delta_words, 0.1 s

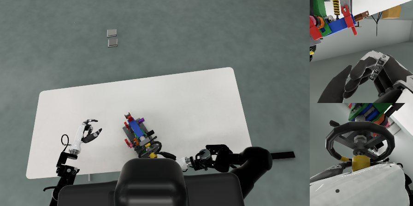R -25 1048 192, -83 -16 53, -49 67 -56, 30, tips -36 119 222, -30 166 204, -40 120 159, -60 125 150, -80 130 142. L -299 1015 340, 85 1 53, -53 -4 85, 42, tips 36 115 225, 30 173 207, 41 123 159, 61 128 151, 82 135 145. Camera 1224, -1 91 41, 100 2 0

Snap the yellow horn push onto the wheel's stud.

R left 1 down 2 away 4 tipaway 0 close 30t500500500m500500500l500500500 L right 0 open 2t500500500i500500500
